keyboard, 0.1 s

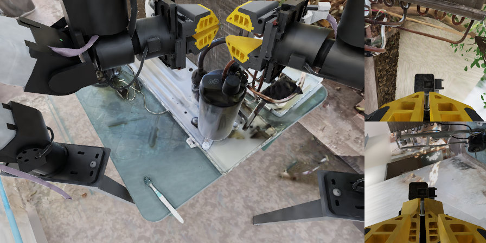R 67 250 287, -74 22 64, 0 94 -33, 26. L 30 254 306, 87 20 44, 5 -94 32, 3. Camera 722, -6 89 45, 100 7 0

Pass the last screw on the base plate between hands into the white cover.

L> x2
